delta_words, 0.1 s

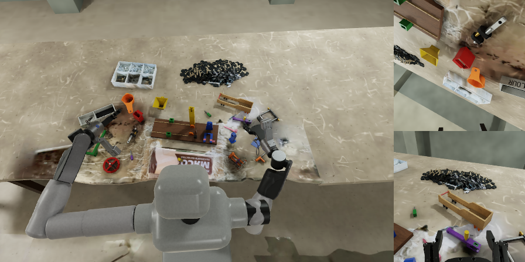R 273 1013 607, -30 26 92, 95 -4 32, 70. L -418 943 616, 18 51 84, -87 48 -10, 60. Camera 1145, -1 88 48, 100 1 0

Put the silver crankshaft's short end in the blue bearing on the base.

L right 12 down 20 tipnear 7 cw 10 tipleft 8 close 12
